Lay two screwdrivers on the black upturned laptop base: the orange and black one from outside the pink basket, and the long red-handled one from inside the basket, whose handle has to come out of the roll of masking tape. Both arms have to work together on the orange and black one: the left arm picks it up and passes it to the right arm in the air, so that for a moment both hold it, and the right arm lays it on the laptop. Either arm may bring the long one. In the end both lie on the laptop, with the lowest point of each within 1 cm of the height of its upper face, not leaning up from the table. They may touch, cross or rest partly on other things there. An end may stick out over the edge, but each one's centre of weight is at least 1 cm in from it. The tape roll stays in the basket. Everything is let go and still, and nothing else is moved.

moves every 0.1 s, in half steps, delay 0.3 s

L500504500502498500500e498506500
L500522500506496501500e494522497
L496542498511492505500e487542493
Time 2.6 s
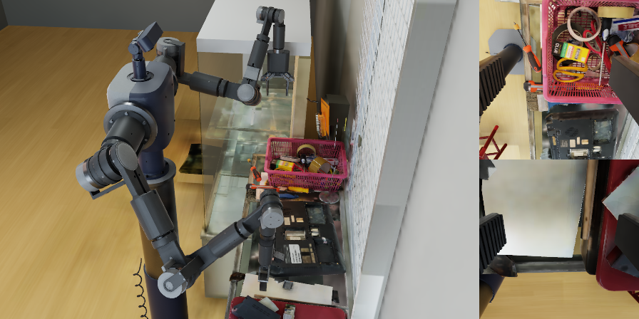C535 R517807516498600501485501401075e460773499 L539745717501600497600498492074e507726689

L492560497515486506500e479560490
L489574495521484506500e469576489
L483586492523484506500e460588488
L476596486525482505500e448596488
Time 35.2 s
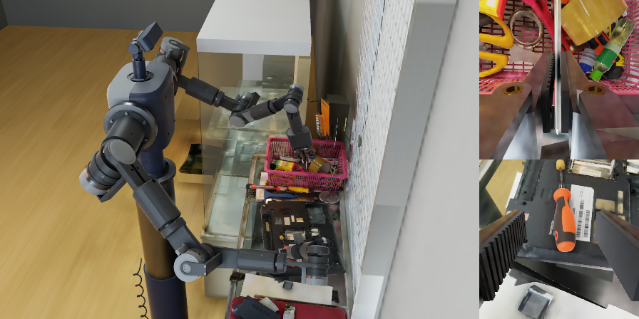C535 R543801544491571570598496517051e472755494 L569796672527591531596475491005e499758698

L501500488500502498496e500500498
L499498454499510492496e497500490
L495494414500522486496e494500483
L482494375500530482496e489500473
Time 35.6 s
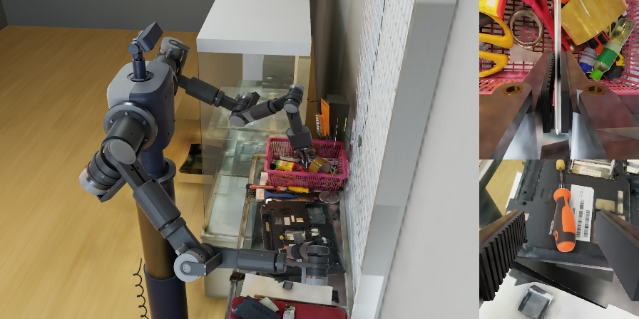C535 R543801544491571570598496517051e472755494 L569796672527591531596475491005e499758698

L465498347498536480496e489498469
L444508333496542480496e487500469
L426516333496546482496e484500467
L409526345499544488496e486496467
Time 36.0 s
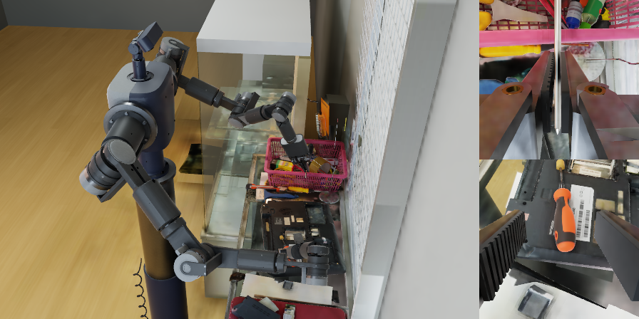C535 R543801544491571570598496517051e472755494 L566796651541588524590465475005e497758694

L399534368501540492496e489494469
L404536396501534494496e489496477
L422532428500526496496e492498485
L452520461500516498496e497498492
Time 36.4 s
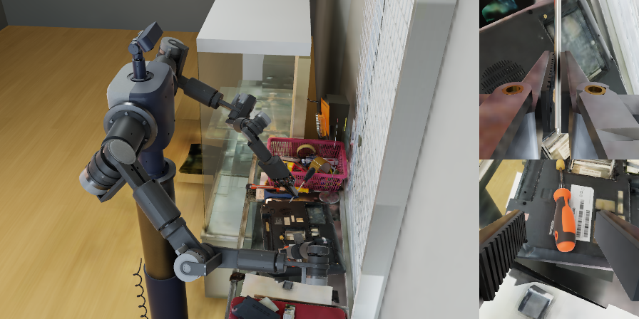C535 R543801544491571570598496517051e472755494 L553800621554584508576455453005e495758688

L483508488502506500496e500498496
L498502496
hold
hold
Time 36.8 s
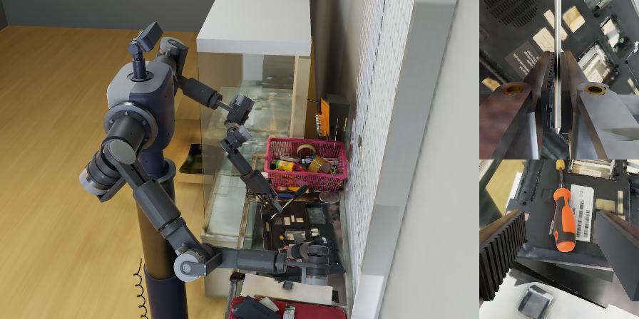C535 R543801544491571570598496517051e472755494 L536807604557582497564453439005e493757685

hold
L498508498498500500496
L496516496494500503496
L496520498494500505496
L498520500496500504496e476534505
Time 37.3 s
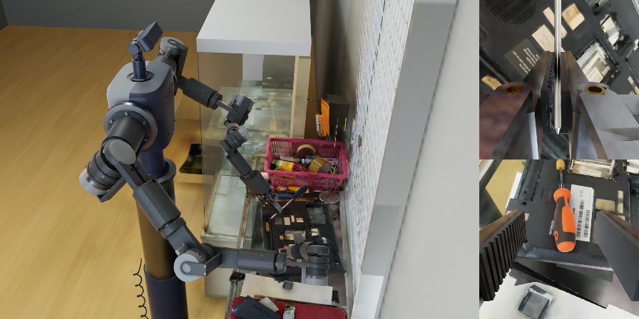C535 R543801544491571570598496517051e472755494 L536807603557582497564453439005e493757684

L498516498496500504496e472536501
L490518497495498507496
L496514498
L498512498
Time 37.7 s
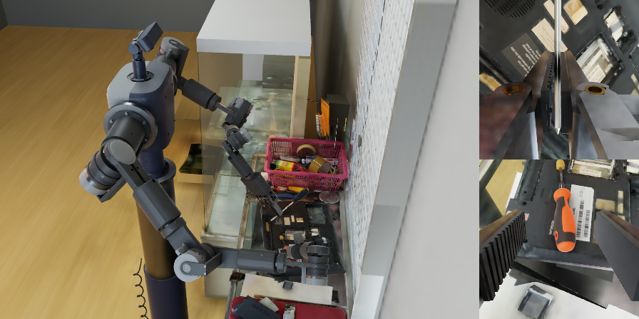C535 R543801544491571570598496517051e472755494 L536810603555583494564453440005e491761686

L498512498498500502496
L498510498e486518504
L500510502498500502496e484520504
L496512500
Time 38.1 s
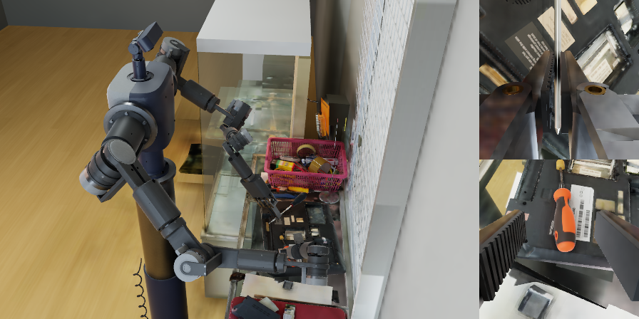C535 R543801544491571570598496517051e472755494 L535813602554584492565453441005e489764686

L496508498
L498506498498500500496
L498506500
L500506500498500502496
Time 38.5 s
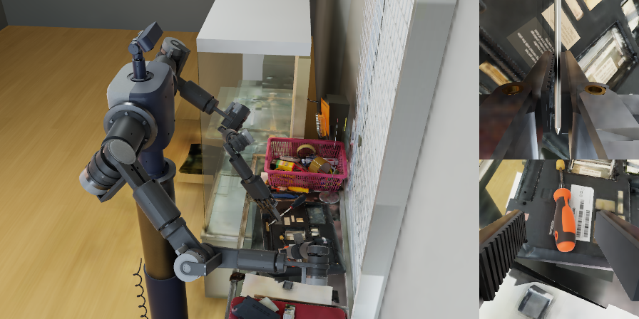C535 R543801544491571570598496517051e472755494 L535814602553585491566453442005e487767686

L500506500
L500506502
L500506500
L500504500e488510497
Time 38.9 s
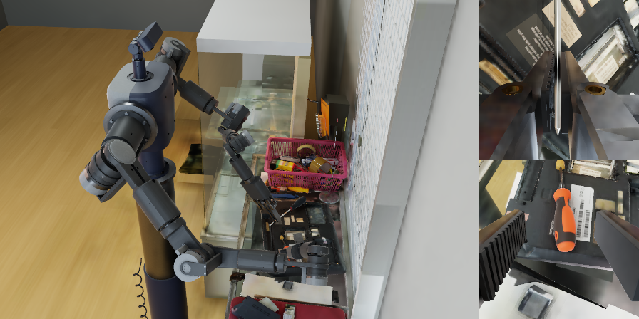C535 R543801544491571570598496517051e472755494 L535815601552585490566452442005e486767687

L498504500e488510497
L496508498
L498506500
L498506500
